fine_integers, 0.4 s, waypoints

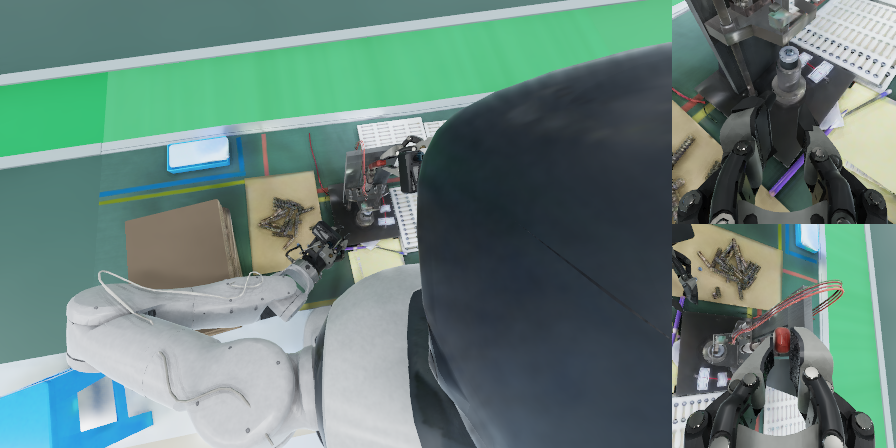R 364 -32 356, 31 78 -54, 87 0 50, 13. L 274 68 129, 60 -72 -34, -77 -64 -1, 17. Camera 107 119 871, 26 -4 -96, -17 -99 0
36379,-3151,35583,-15555,-20132,-13415,1346,27406,6789,12900,20204,-9546,14258,1678

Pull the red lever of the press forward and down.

33420,-3178,33940,-13021,-20818,-16488,1099,27400,6802,12889,20201,-9556,14254,1562
